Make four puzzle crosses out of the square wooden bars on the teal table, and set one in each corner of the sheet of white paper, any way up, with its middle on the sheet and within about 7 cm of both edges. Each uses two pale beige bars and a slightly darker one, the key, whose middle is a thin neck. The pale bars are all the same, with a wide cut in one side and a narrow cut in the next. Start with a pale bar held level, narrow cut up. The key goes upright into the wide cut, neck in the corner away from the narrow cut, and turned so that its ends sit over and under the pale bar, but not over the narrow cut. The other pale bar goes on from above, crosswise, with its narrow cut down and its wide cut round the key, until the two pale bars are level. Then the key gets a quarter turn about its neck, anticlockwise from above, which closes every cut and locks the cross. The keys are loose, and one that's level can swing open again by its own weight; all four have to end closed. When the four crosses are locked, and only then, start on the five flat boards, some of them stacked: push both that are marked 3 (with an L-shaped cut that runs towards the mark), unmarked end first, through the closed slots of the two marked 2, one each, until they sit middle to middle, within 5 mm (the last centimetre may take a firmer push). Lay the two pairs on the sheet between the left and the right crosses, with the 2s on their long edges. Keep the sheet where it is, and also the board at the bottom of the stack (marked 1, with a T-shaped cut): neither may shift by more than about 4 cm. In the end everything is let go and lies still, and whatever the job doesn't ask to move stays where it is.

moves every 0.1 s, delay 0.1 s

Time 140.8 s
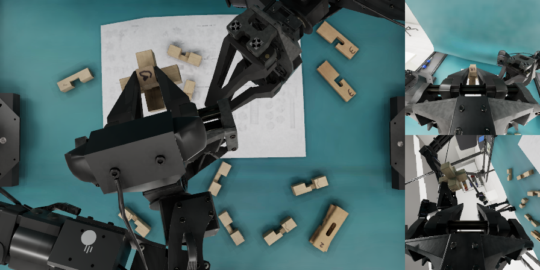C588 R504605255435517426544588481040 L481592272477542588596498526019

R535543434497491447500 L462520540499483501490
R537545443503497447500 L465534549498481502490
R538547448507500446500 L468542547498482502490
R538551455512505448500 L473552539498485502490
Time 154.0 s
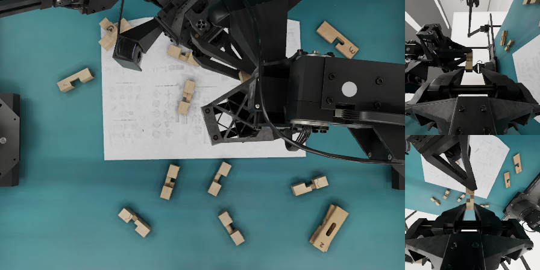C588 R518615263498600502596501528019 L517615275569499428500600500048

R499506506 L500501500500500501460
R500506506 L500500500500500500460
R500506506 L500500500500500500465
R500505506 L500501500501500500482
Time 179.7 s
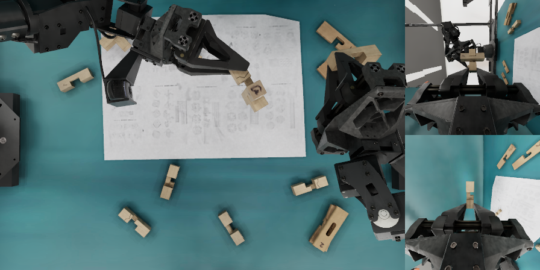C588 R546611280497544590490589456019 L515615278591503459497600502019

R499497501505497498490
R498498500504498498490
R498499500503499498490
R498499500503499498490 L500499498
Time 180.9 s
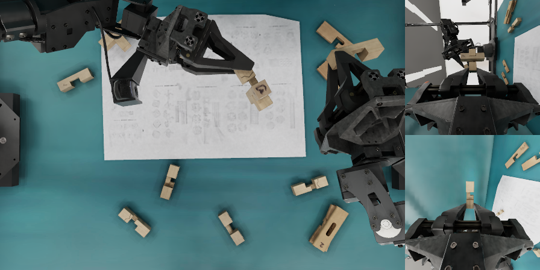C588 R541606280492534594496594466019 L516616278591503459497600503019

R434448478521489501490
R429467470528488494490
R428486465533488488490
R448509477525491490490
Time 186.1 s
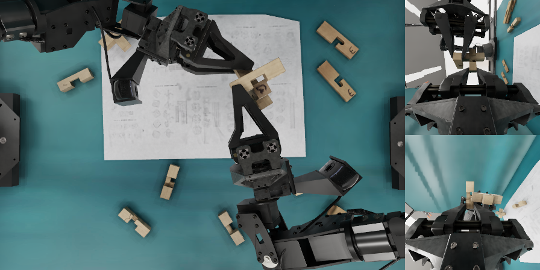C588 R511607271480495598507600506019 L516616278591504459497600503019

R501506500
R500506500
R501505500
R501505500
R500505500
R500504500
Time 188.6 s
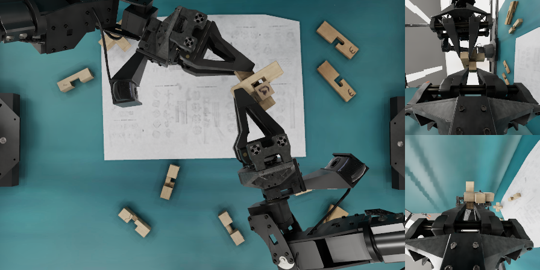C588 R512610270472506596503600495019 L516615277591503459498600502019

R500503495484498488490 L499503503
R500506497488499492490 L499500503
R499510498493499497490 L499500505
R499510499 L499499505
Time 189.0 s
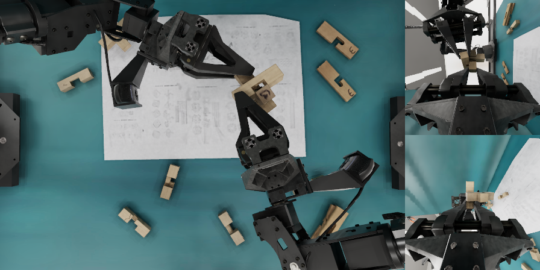C588 R512611269472522593513597481019 L516616276591505458497600504019

R499511500 L499498504
R500510499 L500497504
R500509498 L500497503
R500509498 L501497502
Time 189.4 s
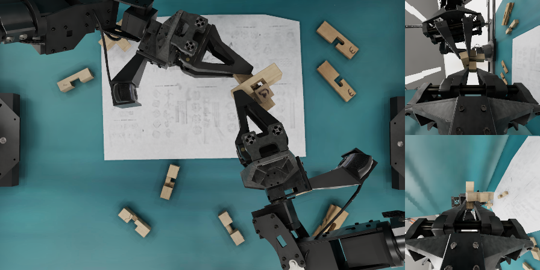C588 R512612269472523593511597480019 L516617277591505458496600504019

R500509498 L501498502
R500509498 L501497502
R500509497 L501497501
R500509497 L501498501
R500509497 L500498501
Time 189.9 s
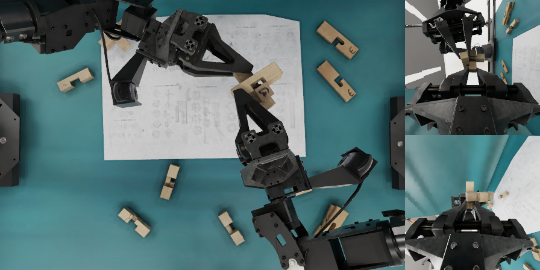C588 R512611270472522593511597480019 L516616277591505459497600503019

R500509496 L500498501
R500509496
R500509496
R500509496
R500510496
R500500499503498500490
R501491501507497503490
R501492499509495505490
R501494497511493506490 L500502498
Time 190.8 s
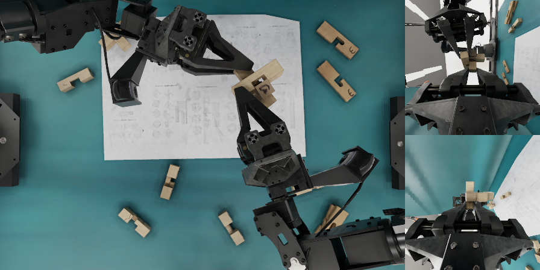C588 R512610270471518594509598484019 L516615278591502459498600502019

R502491494513495508490 L500504497
R502487493514496509490 L500504496
R501488492510498506490 L500505496
R500489491505498502490 L499507495
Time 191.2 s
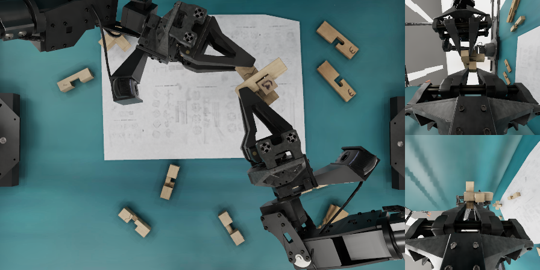C588 R513609270467503594501600497019 L516614279592501460500600502019

R500496492499498497490 L499508496
R499501495494498494490 L499507497
R499503496489498491490 L499506499
R499503497485499490490 L499504499
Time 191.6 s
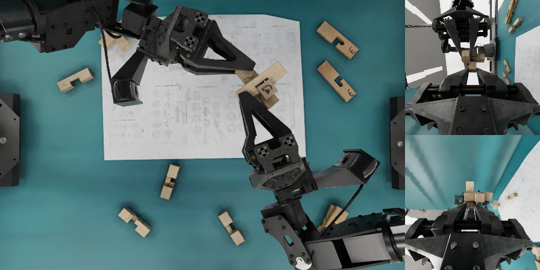C588 R513611269466509594507600493019 L516615278591503459498600504019

R499505498489499493490 L499502501
R499508499494500498490 L500501502
R500508501 L500499503
R500508501 L501497503
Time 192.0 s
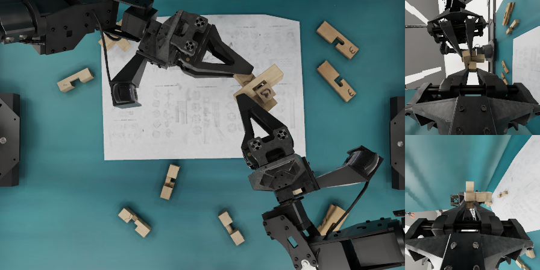C588 R513612268466521592514598483019 L516616277591505458497600503019

R500507502 L501497503
R499502501 L501498502
R499502501
R499502500 L501498501
R499502500 L500499501
R499502500
R500502500
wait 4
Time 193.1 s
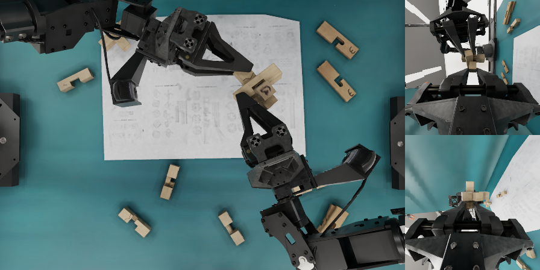C588 R513614269467522592513597481019 L516616278591504459497600503019

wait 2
R499501502501496500490
R498500505502492501490
R498500506501493501490
R497500505500496500490 L501499497
R497498503501499501490 L501500495
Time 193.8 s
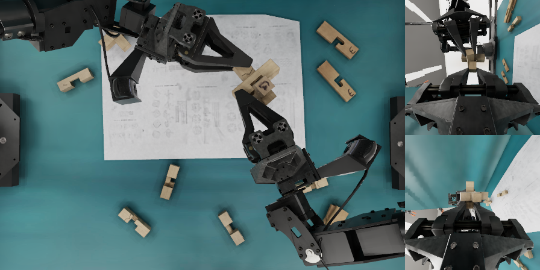C588 R513614270461521590514598483019 L515616279592503460497600502019

R498497502503499503490 L501501495
R498498499507499508490 L501501495
R498498494511500512490 L501501495
R498497493512500513490 L501501495
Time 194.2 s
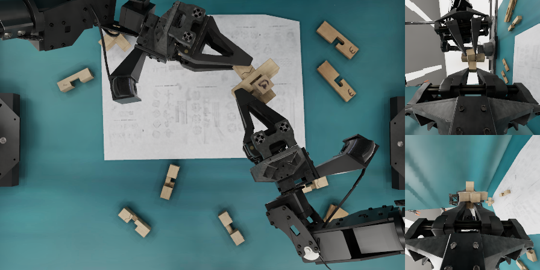C588 R513615270461515591508599487019 L516616280592503460498600502019

R498496491512499513490 L501501495
R499496494510498510490 L500502498
R499498495508498508490
R498500497505498504490 L499502501
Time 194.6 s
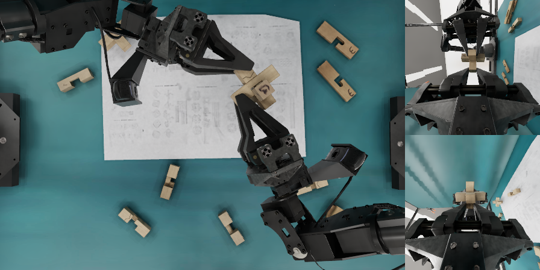C588 R512615269461497592493600500019 L516615278591503459498600503019

R498503497504499502490 L500501502
R499505498503499500490 L500501502
R500506498503499498490
R500505498502498498490
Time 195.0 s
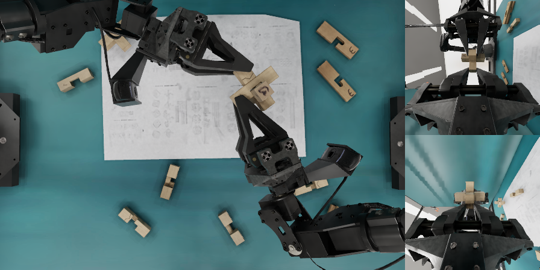C588 R512616269461493592493600504019 L516616278591504459497600504019

R500503498 L500499502
R500502498 L500498502
R500502498 L500498502
R499502498 L500498501
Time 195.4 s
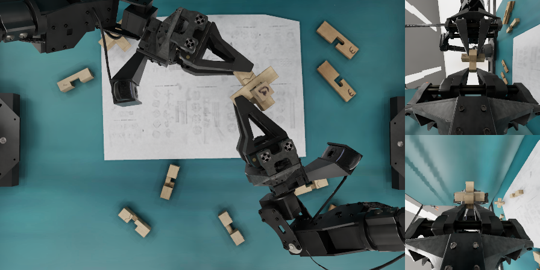C588 R512617269461493592493600505019 L516616278591504459497600503019

R500502498 L500498501
R500502498 L500498501
R499502498 L499498501
R500502498 L499498501
R500502498 L499498501
R499503498
R499503498
R499503498
R499503498
R499502499500501499490
R499501500500504499490
R499502500499503499490
R500504500
R499505500
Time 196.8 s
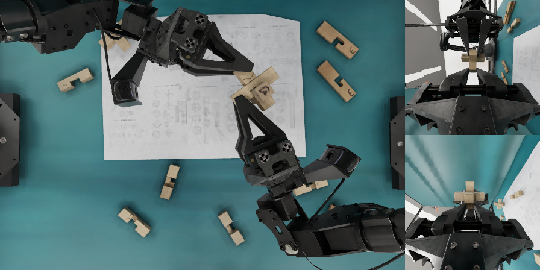C588 R512617269463492593494600506019 L516616278591504459497600503019

R499506500
R500505500
R500505500
R500500500
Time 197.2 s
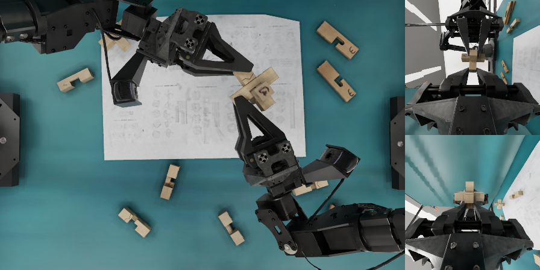C588 R512617269463492593494600506019 L516616278591504459497600503019

R500496500
R500496500
R500497499
R500497499
R500497499
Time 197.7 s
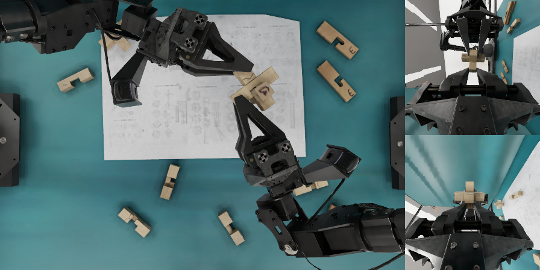C588 R512617269463493593495600506019 L516616278591504459497600502019

R500497499
R500497499
R500497499
R500497499
R500497499
R500497499
R500497499
R500497499
R500497499
R500497499499501501514
R500497499499501501513
R500497499499500501510
R500497499 L500505500
R500496499 L500505500
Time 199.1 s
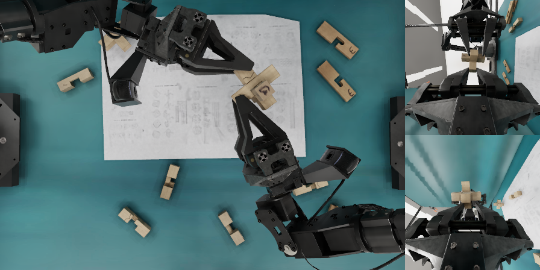C588 R512617269464494593495600505032 L516615278591503459498600503019

R500497500 L500505500
R509495482499500502500 L500505500
R519493465497500503500 L500505500
R538477460485498513500 L500505501
R551459465473496523500 L500506500
R558457484464499528505 L500506500
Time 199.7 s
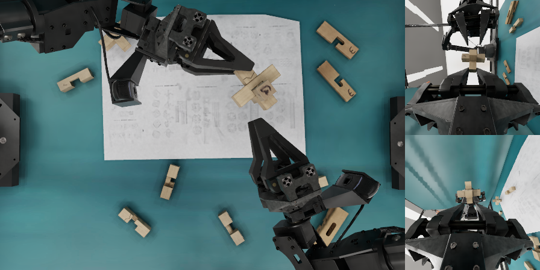C588 R523611257463505593482598488031 L516614278591502459499600503019

R558467497461502527505 L500505500
R549483508460509525500 L500505496499506500490
R541493514460515522500 L500505489497513499490
R532501515461521520500 L501506492497511499490
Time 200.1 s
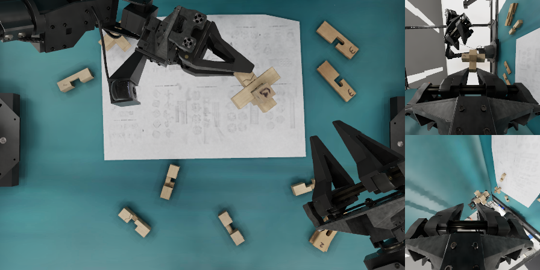C588 R539603257464533587452574452036 L516614276589501455499600502019

R526503516461525519500 L500507499498505500490
R519501513462528520500 L500507502
R515499509463530520500 L501507503
R510496505464531520500 L501508504
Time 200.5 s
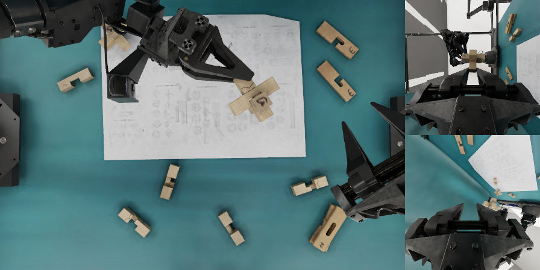C588 R550604261477564573423533446036 L516614274586499449501600500019

R507493503465532520500 L501507503
R502489500466533520500 L500506502
R498486498466534520500 L500503502
R493483497467535519500
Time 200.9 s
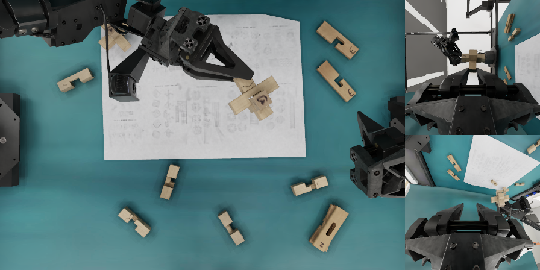C588 R553603261482586549403494476036 L516615275586500449500600500019

R489480496467535519500
R481478496467535518500
R475477496466536517500
R460484501466538512500
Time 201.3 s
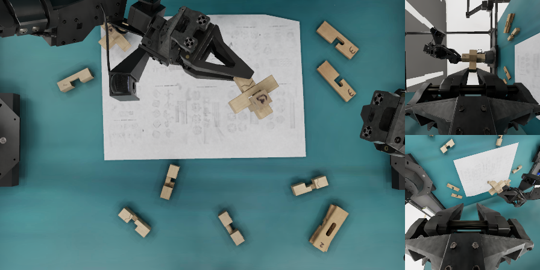C588 R549595259475595517410471532036 L516616275586500449500600500019

R448491506466538508500
R437509515467536502500
R430522522469534498500
R444529520478525497500
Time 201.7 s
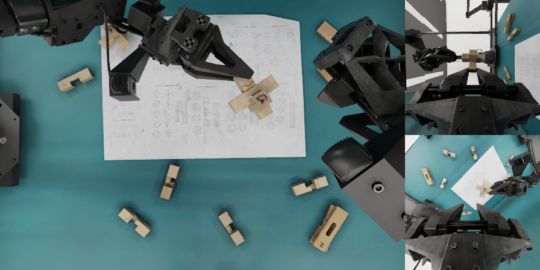C588 R533596262472596494432485571036 L516616275586500449500600500019

R461529512486516498500
R478516504494508500500
R488506502497504501500
R494500502
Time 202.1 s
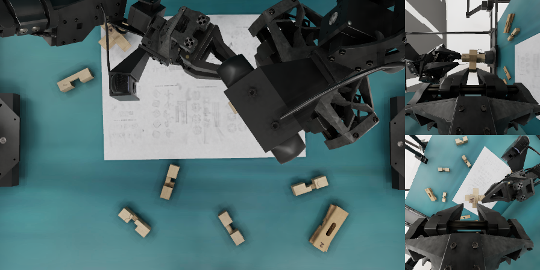C588 R521604266473595484445499584036 L516615275586500449500600500019

R496499502
R496499503
R496499503
R497499502
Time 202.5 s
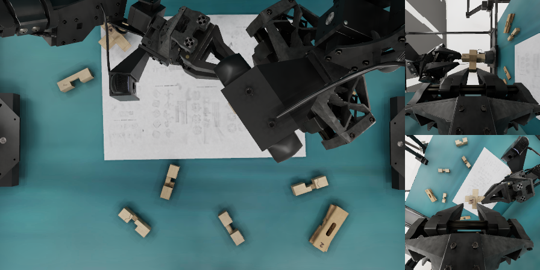C588 R520605266473595483446499584036 L516615275586500449500600500019

R498499501
R499499501
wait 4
R500505500500501500500
R500510500501502499500
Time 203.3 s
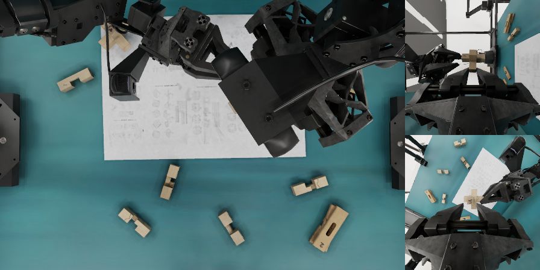C588 R520604267471594484447499585036 L516615275586500449500600500019

R499515499
R499519497
R499518496
R500516494
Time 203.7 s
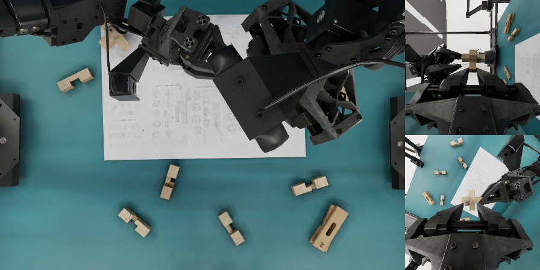C588 R518608268471594485449498586036 L516615275586500449500600500019

R501512495
R502509495
R503507496
R503507496
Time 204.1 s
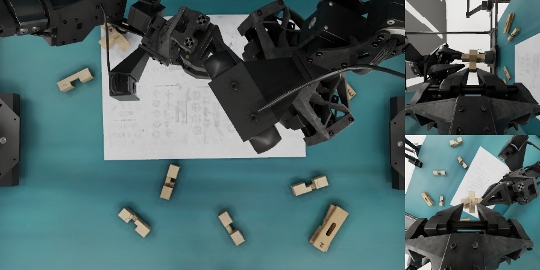C588 R518609268471594485449498586036 L516615275586500449500600500019

R503506496
R503507496
R502505496
R501503497
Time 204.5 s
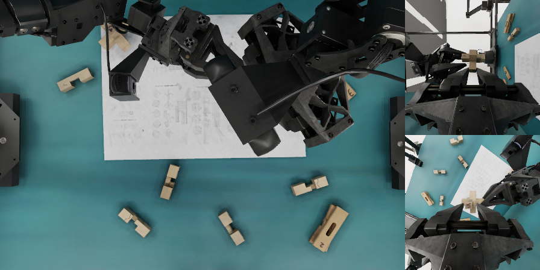C588 R518611267472595485449498586036 L516615275586500449500600500019

hold
hold
R500500500500500500465
R500499500500500500465
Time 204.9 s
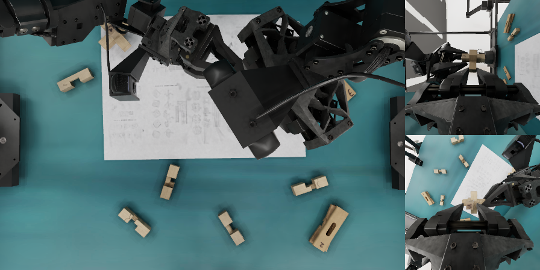C588 R519611266472595485448499586022 L516615275586500449500600500019

R500499500500500500479
R500499500500500500483
R500499500500500500483
R500499500500500500483
R499500500
R500502500499499500490
R499501501500491500490
R499501501500484500490
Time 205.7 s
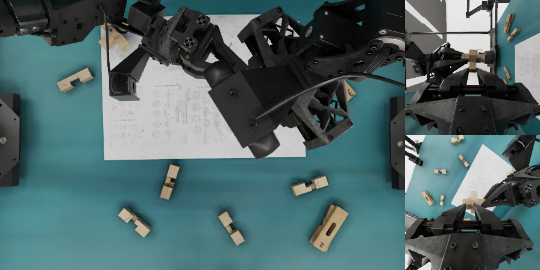C588 R518612266473595484445499584019 L516616275586500449500600500019

R499500502500475500490
R499499502500468500490
R499499502500462500490 L500498500
R498499502500458499490 L500498500
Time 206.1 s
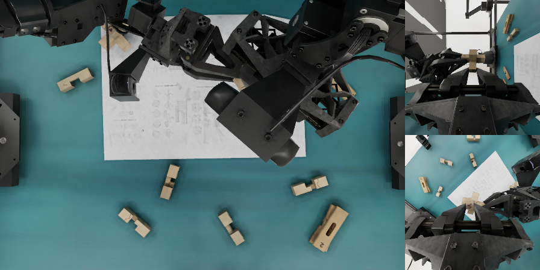C588 R518612267481595476418498557019 L516616275586500448500600500019

R497498502499456499490
R497498501499456499490
R497498500499456499490 L500498501
R496497500500456500490
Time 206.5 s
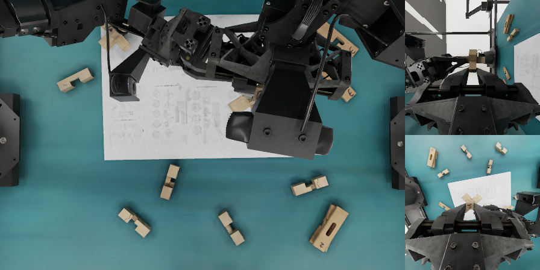C588 R518612268496595470401499512019 L516616275586500448500600500019

R496498499500459500490
R496498497500462500490
R496498497501469500490
R497498497501475500490
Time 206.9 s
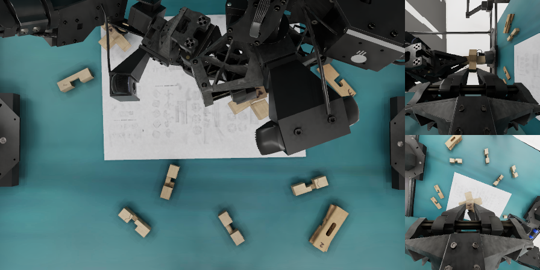C588 R518612268511595472407499463019 L516616275586500449500600500019

R498498497500485501490
R498498496500493501490
R498498496
R498498496
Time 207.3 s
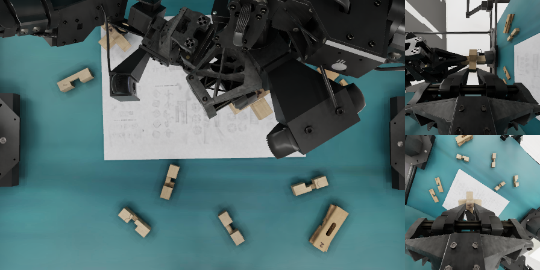C588 R517612268515595474414500449019 L516616275586500449500600500019

R499498496
R499498496
R499498497
R499498497
R499498497
